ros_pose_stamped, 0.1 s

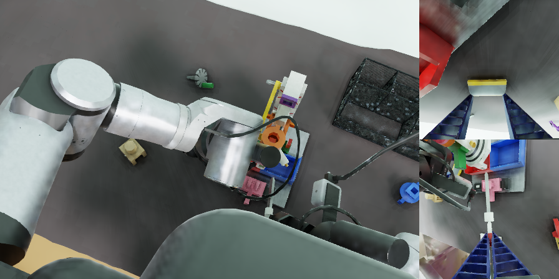R 243 -45 118, 23 50 -83, 2 -86 -51, 6. L 404 158 14, 26 33 -91, -77 63 0, 49. Camera 114 21 892, 30 12 -95, 36 -93 0
right_pose: {position: {x: 0.2432, y: -0.0451, z: 0.1184}, orientation: {x: -0.957, y: 0.021, z: -0.116, w: 0.266}}
right_gripper: {position: 0.0059}
left_pose: {position: {x: 0.4044, y: 0.1579, z: 0.0137}, orientation: {x: -0.418, y: 0.883, z: 0.093, w: 0.194}}
left_gripper: {position: 0.0487}

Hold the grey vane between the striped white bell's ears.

right_pose: {position: {x: 0.2432, y: -0.0453, z: 0.1182}, orientation: {x: -0.957, y: 0.020, z: -0.117, w: 0.266}}
right_gripper: {position: 0.0000}
left_pose: {position: {x: 0.4047, y: 0.1579, z: 0.0137}, orientation: {x: -0.417, y: 0.883, z: 0.092, w: 0.194}}
left_gripper: {position: 0.0377}
